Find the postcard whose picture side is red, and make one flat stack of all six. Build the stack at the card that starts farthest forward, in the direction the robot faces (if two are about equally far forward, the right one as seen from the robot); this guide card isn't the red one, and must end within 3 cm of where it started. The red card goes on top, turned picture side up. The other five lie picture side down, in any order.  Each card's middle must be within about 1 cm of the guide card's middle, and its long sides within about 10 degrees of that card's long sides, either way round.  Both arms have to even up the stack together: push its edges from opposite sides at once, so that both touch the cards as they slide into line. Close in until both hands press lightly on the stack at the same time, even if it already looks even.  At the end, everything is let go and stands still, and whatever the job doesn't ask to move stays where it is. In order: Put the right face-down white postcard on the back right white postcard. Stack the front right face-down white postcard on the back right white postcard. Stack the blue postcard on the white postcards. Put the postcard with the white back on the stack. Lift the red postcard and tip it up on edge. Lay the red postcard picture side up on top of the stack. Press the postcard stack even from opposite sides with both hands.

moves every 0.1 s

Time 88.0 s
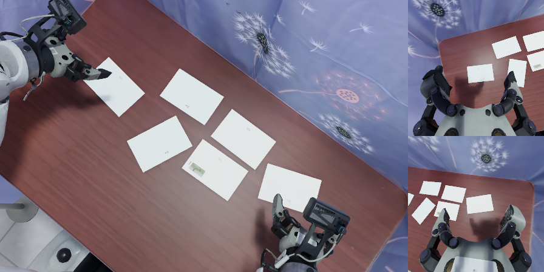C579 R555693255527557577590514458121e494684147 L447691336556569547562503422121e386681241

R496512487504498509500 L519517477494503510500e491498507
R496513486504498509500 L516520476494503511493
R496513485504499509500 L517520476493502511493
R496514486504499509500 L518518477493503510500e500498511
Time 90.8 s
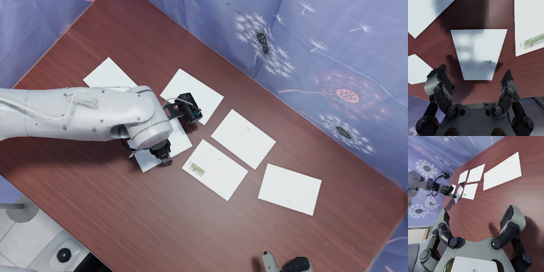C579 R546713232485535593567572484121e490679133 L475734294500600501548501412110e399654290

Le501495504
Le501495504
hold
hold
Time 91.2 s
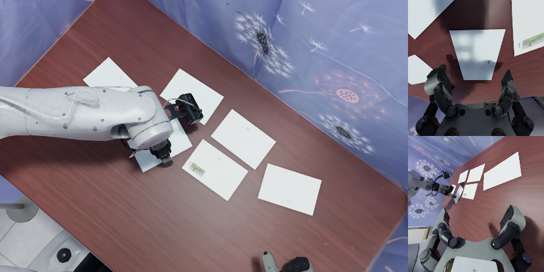C579 R546713232485535593567572484121e490679133 L475734294500600501548501412110e399653291

hold
hold
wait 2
L501503499
L501506499
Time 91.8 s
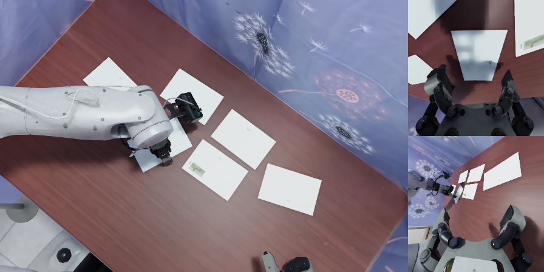C579 R546713232485535593567572484121e490679133 L475734295500600501548501412110e399652291

L501507497
L501508496e504495503
L501508496e504493504
L501506500
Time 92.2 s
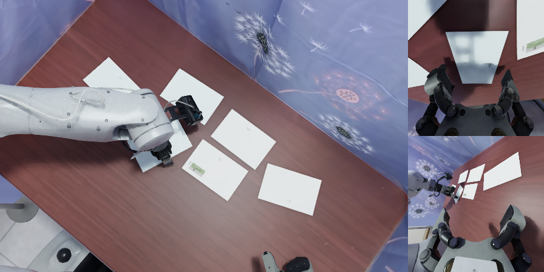C579 R546713232485535593567572484121e490679133 L475738294500600501548501412110e400651292

L501504500
L501503498
L501503497
L501503497e503494504
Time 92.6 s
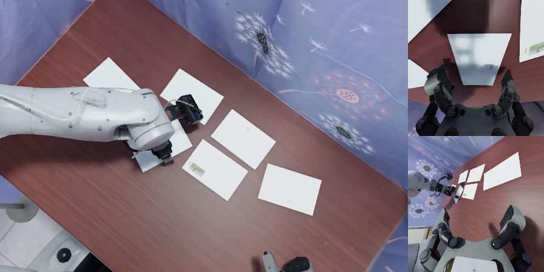C579 R546713232485535593567572484121e490679133 L476739294500600501548501412110e401651292

L501504497e503493504
L500502501
L500502500
L501502498
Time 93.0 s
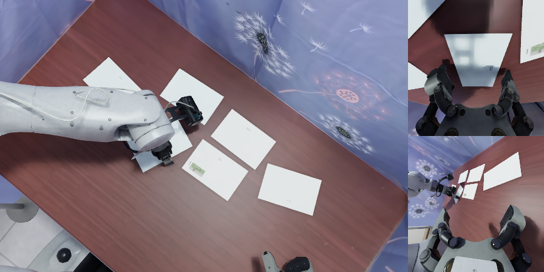C579 R546713232484535593567572484121e490679133 L475740294500600501548501412110e402650293

L501503498
L501503497
L501503497e503496503
L501504497e503495503
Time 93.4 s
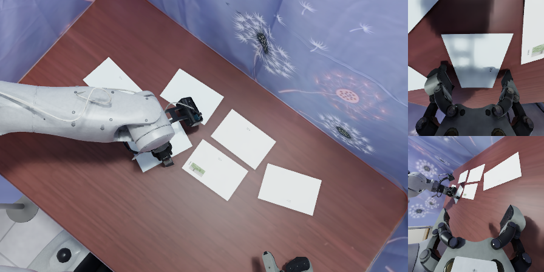C579 R546713232484535593567572484121e490679133 L475741294500600500548501412110e402649293

L501502500
L500500500
hold
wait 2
L500498500
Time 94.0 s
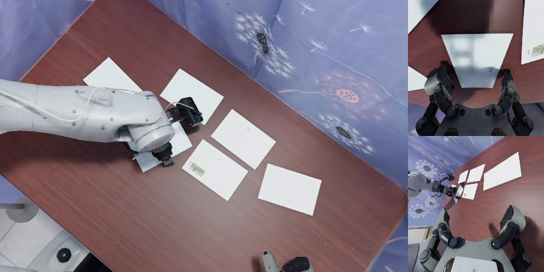C579 R546713232484535593567572484121e490679133 L475741294499600501548501412110e402649293

L500496500
L500496500500500500478
L500498499500500500478
L500499499499500500475
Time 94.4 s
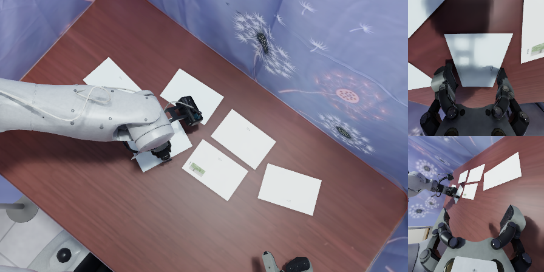C579 R546713232484535593567572484121e490679133 L475740294500600501548501412088e402648294

L501500498499500500486
L502491498496500497492e496493505
L504482497492500494493e489490507
L516467502490500491493
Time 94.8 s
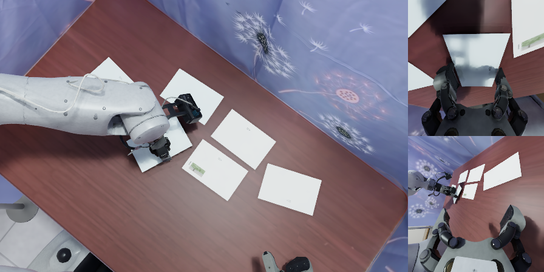C579 R546713232484535593567572484121e490679133 L477735293505600493548491413084e400646295

L530457502487500488493
L538451502486500486490
L537452504486499487490
L537456504486499487504
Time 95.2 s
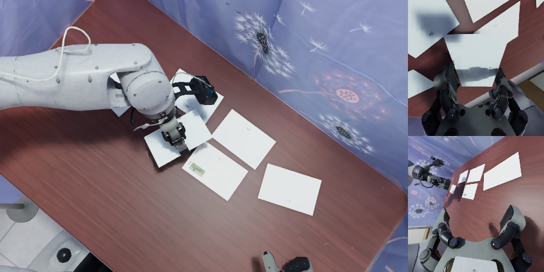C579 R546713232484535593567572484121e490679133 L491716294523593473544465417084e400643297

L539459502486500486500
L524477501491500492490
L508492501497499498490
L501499498499500500504
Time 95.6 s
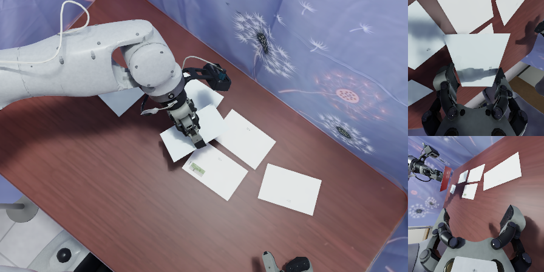C579 R546713232484535593567572484121e490679133 L499708295532588464540453421084e403642297

L501499498
L501499498
L501499498500500500490
hold
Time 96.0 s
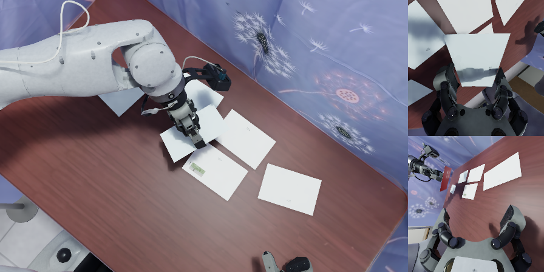C579 R546713232484535593567572484121e490679133 L499708294532588464540453422084e403642297

L500500498500501500504
hold
hold
L500500500500500500490
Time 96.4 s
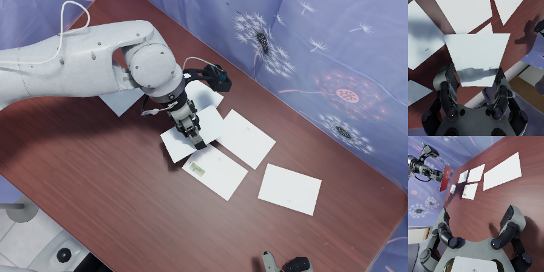C579 R546713232484535593567572484121e490679133 L499708294532587463540453421084e403642297

hold
R501501503498499495500 L497500501501501498504
R502502506496497490500 L494499501501502496500
R502501510495494486500 L489498501501503493500
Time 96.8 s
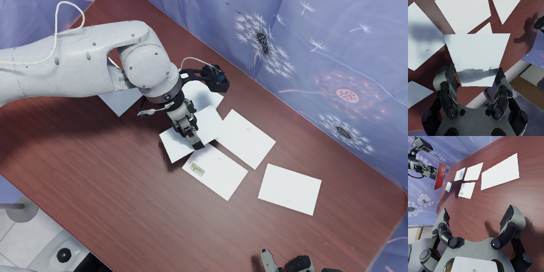C579 R546715233485540590574565483121e491680133 L498708294535586464536452420084e400642297

R503501511493493484500 L487498501502504492490
R504500512493492483494 L485498501502504492490
R504500513493492484494 L485497501502505491504
R504501513493491484493 L484497502502505491500
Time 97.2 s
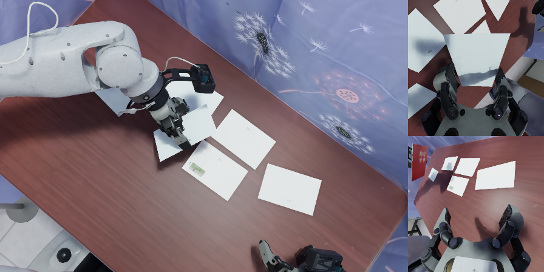C579 R548717238486554583589544486116e496680135 L492706294543582463523450416084e390643297

R504500512493491484500 L484498502503504491500
R504501512493490485500 L485498501503504491500
R503501512493489485500 L484498501503504491500
R504501512493489485500 L484498501503504491500
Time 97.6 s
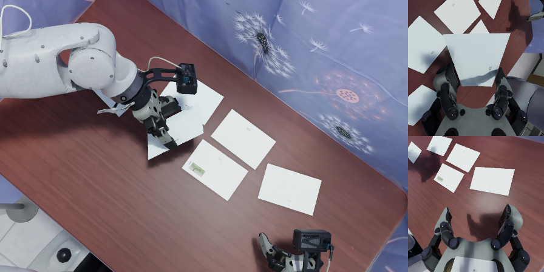C579 R549718242488566574597522496113e503681138 L487705294552577464510452413084e380642296

R504501512493489486500 L484498501503504491500
R504501512492488487500 L485498501503504491500
R504502512492488487500e530495507 L484497502504504491500
R505502512492487487500e532493507 L484497501504503491500
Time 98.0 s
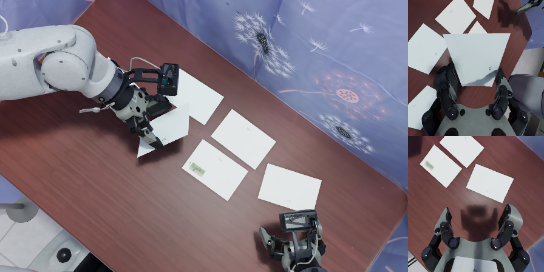C579 R550719246489576564599504512113e512680142 L482703295561571464498456410084e370641294

R505503511491487487500 L484498501503503492500
R506502511492487488500 L484498501504504492500
R504501512492486489500 L484498502504503491500
R505502511492486489500e536485513 L484497501504503491500
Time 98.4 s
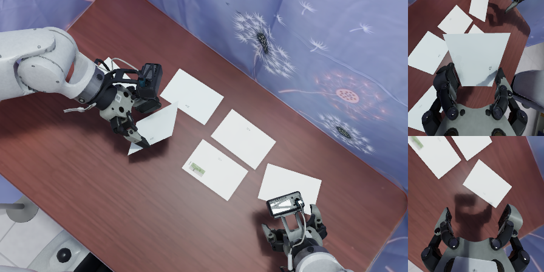C579 R551721251490585552594491532113e523677148 L476702295568564464488462408084e362638291

R505502512492486489500e539482512 L483498501504503492490
R508503509490485489500 L484497500504503491504
R507502511491485490500 L484498501504503491500
R505501513492485492500e526484524 L484499500505503492500
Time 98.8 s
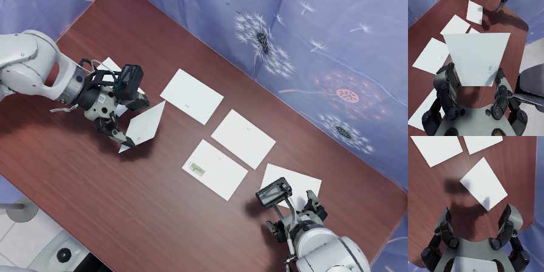C579 R553723254493592539583484553113e534672155 L470700295575556465478471407084e356636288

R504502513491485492500e527481524 L484498501505502492500
R508501511491484491500 L484497500504502491500
R507501512491484493500 L484498501504502491500
R504501513491485494500 L484498500505503492500
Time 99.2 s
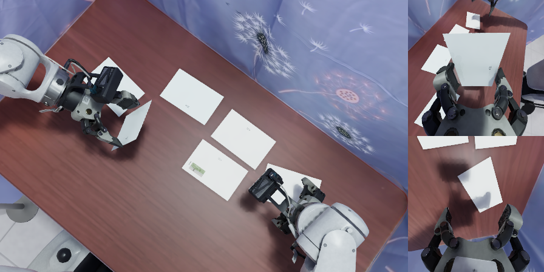C579 R555724258496597524567485573113e543665166 L465698295581548465471481406084e350633285

R503501515492484495500e528467529 L484499501505502492500
R504501513491484495500e537450531 L484498502505502492500
R513501509490484493500 L483499501505502492500
R514503510490484493500 L484498502505501492500
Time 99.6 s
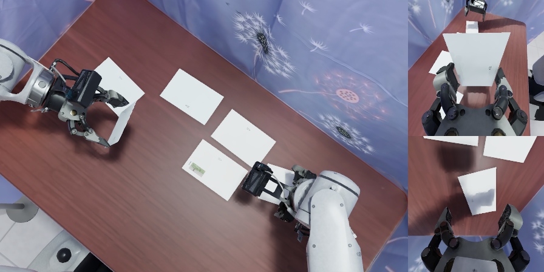C579 R554727263496599510547493588113e553649179 L459697295585539466466493406084e347631283

R512505511490484494500 L485500502504500493500
R510501508494490496500e505455536 L491501502502500497500
R510501505497495496500 L495502501501500499500
R505506503499497498500 L497499501
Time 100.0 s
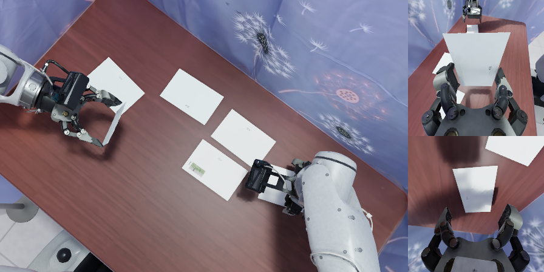C579 R557729265499600502535498594113e555634192 L456697296587535466465497406084e345630282

R499509502 L496500502501500499500
R500508501499498500500e497492511 L496500502
R499508501498498500500e496490513 L496501502501500499500
R502506502498498498500 L497500501
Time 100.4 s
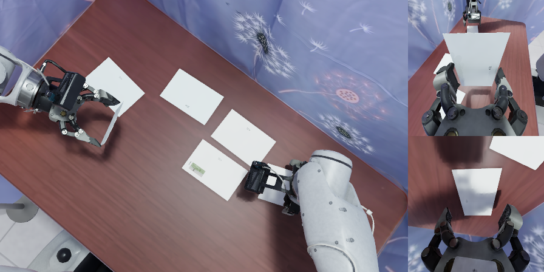C579 R557732265499600500533500594113e554633195 L455696296588534466465499406084e345630282

R500506504 L497501501501500499500
R499505502500498500500 L497500501
R498504499e499493506 L498501501
R498502499e499492506 L499501501
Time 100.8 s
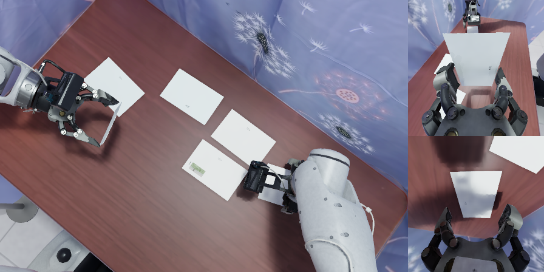C579 R557734266499600500531500595113e553632197 L455696296588533466464500407084e345630282

hold
R499499502
hold
hold
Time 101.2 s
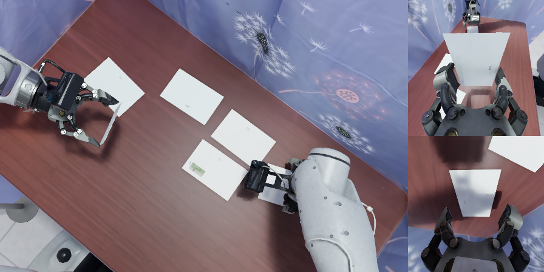C579 R557733266500600500531500595113e553631198 L455696296588533467465500406084e345630282

hold
R500504499
R500506499
R500507498
R501507498e497493507
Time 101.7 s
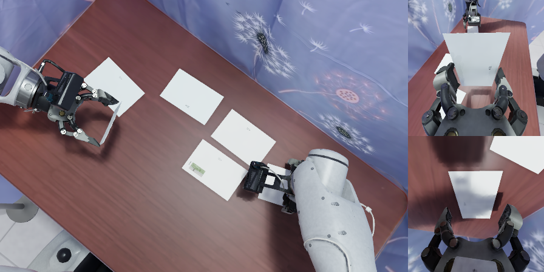C579 R557736266499600500531500595113e553632199 L455696296588533467465500406084e345630282

R501508498e497491509
R505505498
R503504500
R502505500
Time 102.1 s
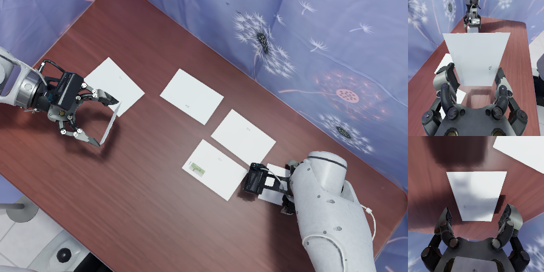C579 R557738265500600500531500595113e552630201 L455696296588534467465500406084e345630282

R500507499
R500506499e496494508
R500504499e496491509
R504500500
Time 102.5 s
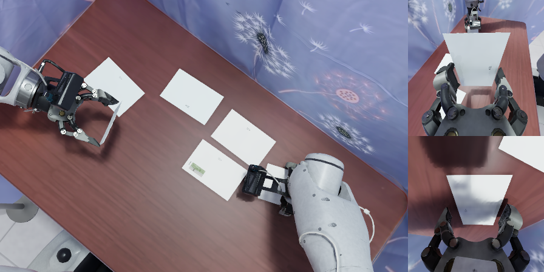C579 R557741265499600500531500595113e550629203 L455696296588534467465500406084e345630282

R503500502
R501501501
R501502501
R501503500e496495507
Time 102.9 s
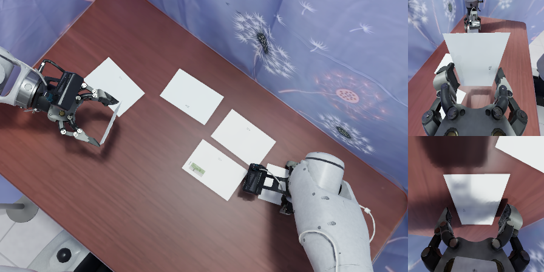C579 R557741265499600500531500595113e550629204 L455696296588534467465500406084e345630282

R500503499e496494508
R500500500
hold
hold
